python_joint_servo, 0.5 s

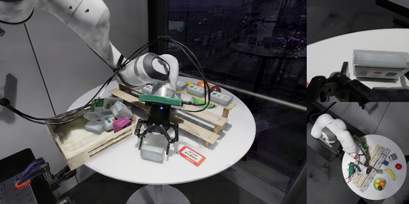R joints 18 43 -30 -100 -9 105 -37, 484 -184 29, -60 -38 -70, -53 85 0, 83. Camera 200 -490 453, 60 64 -49, 73 -69 -1
arm.servo_j([0.320, 0.754, -0.532, -1.747, -0.155, 1.830, -0.645])
arm.gripper.move(0.083)

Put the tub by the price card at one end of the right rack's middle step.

arm.servo_j([0.320, 0.748, -0.534, -1.748, -0.150, 1.825, -0.647])
arm.gripper.move(0.044)
